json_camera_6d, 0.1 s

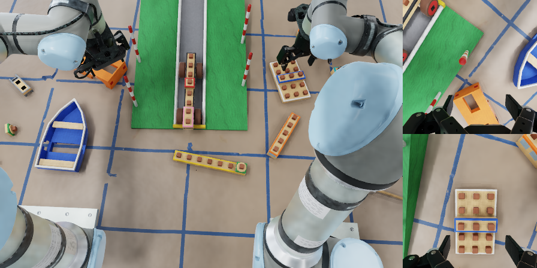R 304 -218 975, -1 39 92, 98 -19 9, 87. L -268 -192 868, -6 32 94, -83 50 -22, 87. Camera 900, 1 -39 -92
{"right": {"position": [0.304, -0.218, 0.975], "rotation": [-0.212, -0.902, 0.376, 0.977, -0.191, 0.094], "gripper": 0.087}, "left": {"position": [-0.268, -0.192, 0.868], "rotation": [0.549, 0.800, -0.242, -0.834, 0.505, -0.225], "gripper": 0.087}}

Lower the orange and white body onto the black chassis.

{"right": {"position": [0.304, -0.218, 0.975], "rotation": [-0.212, -0.902, 0.376, 0.977, -0.191, 0.094], "gripper": 0.087}, "left": {"position": [-0.288, -0.206, 0.874], "rotation": [0.593, 0.767, -0.245, -0.804, 0.546, -0.238], "gripper": 0.088}}
